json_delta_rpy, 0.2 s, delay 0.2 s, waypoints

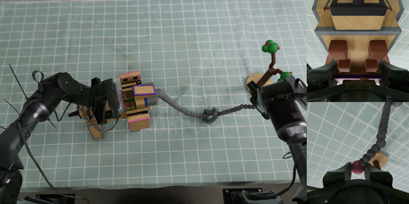R 271 -349 148, 25 -30 -92, 85 53 6, 24. L 300 102 108, 9 -50 -86, 98 19 0, 63. Camera 3 -12 856, 38 -1 -93, -3 -100 0

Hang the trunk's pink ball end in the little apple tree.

{"right": {"position": {"x": 59.7, "y": 14.2, "z": 29.7}, "rotation": {"roll": -0.6, "pitch": -2.4, "yaw": 3.1}, "grip": 0.00}, "left": {"position": {"x": -6.6, "y": 5.8, "z": -20.0}, "rotation": {"roll": 2.2, "pitch": 2.3, "yaw": -0.8}, "grip": 0.22}}
